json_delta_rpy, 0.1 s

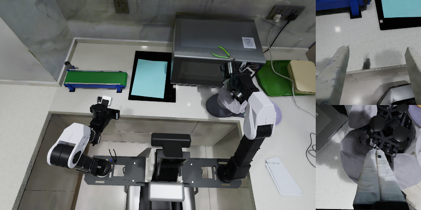R 399 -351 225, 43 -49 -76, -76 -65 -2, 4. L 306 283 146, 85 -17 -51, -19 -98 0, 65. Camera -105 49 970, 46 0 -89, 3 -100 2

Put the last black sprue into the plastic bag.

{"right": {"position": {"x": -0.4, "y": -0.2, "z": -3.4}, "grip": 0.00}}
